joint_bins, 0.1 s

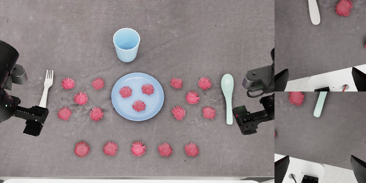R joints 3 72 63 -81 0 -12, 193 -290 135, -1 0 -100, 26 -97 0, 87. L joints -13 73 63 -81 -1 2, 186 263 132, -2 0 -100, -25 -97 0, 87. Camera -5 6 730, 42 -2 -91, 0 -100 2

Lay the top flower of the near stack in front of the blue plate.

128 128 128 128 128 128 255 128 128 128 128 128 128 255
